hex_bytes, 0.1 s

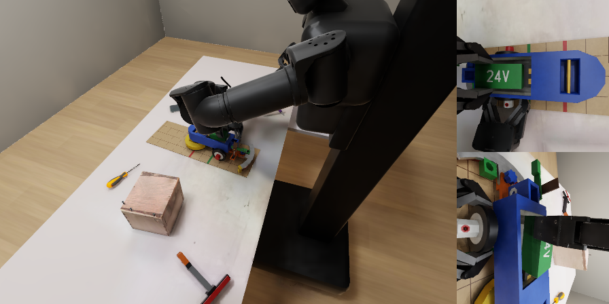R -1 814 829, -33 48 -81, -91 5 41, 72. L -23 713 793, 14 99 -7, 42 0 91, 40. Camera 851, 0 73 68, 100 0 0

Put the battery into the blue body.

800800800800800800B4A8027FB815800800800FFF
